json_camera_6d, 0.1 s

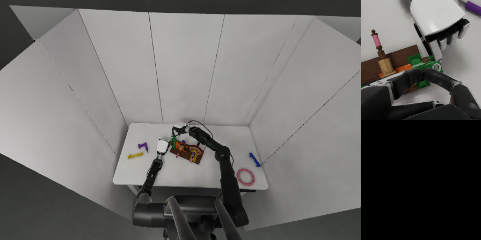R -45 133 1222, -31 77 56, -72 -58 39, 0, tips -5 141 171, -4 161 172, -9 119 109, -35 125 113, -59 129 105. L -99 210 1332, 28 -5 96, 30 -94 -14, 14, tips 6 133 178, 7 169 177, 12 121 112, 39 124 115, 64 129 106. Camera 1200, 1 -64 -77
{"right": {"position": [-0.045, 0.133, 1.222], "rotation": [-0.620, 0.280, -0.733, -0.719, -0.577, 0.387], "gripper": 0.000, "thumb": [-0.005, 0.141, 0.171], "index": [-0.004, 0.161, 0.172], "middle": [-0.009, 0.119, 0.109], "ring": [-0.035, 0.125, 0.113], "little": [-0.059, 0.129, 0.105]}, "left": {"position": [-0.099, 0.210, 1.332], "rotation": [-0.912, -0.325, 0.252, 0.298, -0.944, -0.140], "gripper": 0.014, "thumb": [0.006, 0.133, 0.178], "index": [0.007, 0.169, 0.177], "middle": [0.012, 0.121, 0.112], "ring": [0.039, 0.124, 0.115], "little": [0.064, 0.129, 0.106]}}

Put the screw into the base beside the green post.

{"right": {"position": [-0.043, 0.141, 1.227], "rotation": [-0.628, 0.274, -0.728, -0.718, -0.566, 0.406], "gripper": 0.000, "thumb": [-0.005, 0.140, 0.172], "index": [-0.004, 0.161, 0.172], "middle": [-0.009, 0.119, 0.108], "ring": [-0.035, 0.125, 0.113], "little": [-0.059, 0.129, 0.105]}, "left": {"position": [-0.098, 0.209, 1.332], "rotation": [-0.912, -0.326, 0.250, 0.297, -0.944, -0.146], "gripper": 0.000, "thumb": [0.007, 0.132, 0.178], "index": [0.007, 0.169, 0.177], "middle": [0.012, 0.121, 0.112], "ring": [0.039, 0.124, 0.115], "little": [0.064, 0.129, 0.106]}}
